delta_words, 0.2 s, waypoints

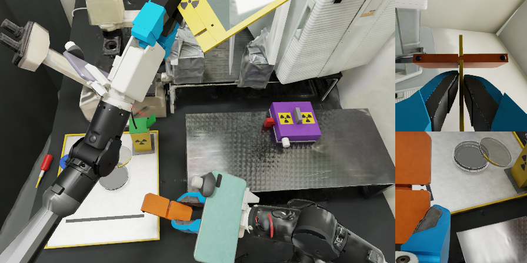R -4 663 168, -69 68 26, 29 -7 96, 41. L -18 285 449, 41 -48 77, -32 -87 -37, 5. Camera 856, 5 86 51, 100 -6 0

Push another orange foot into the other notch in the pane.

R left 29 up 49 away 34 tipaway 9 cw 2 tipleft 11 close 41 L right 0 tipaway 0 close 5
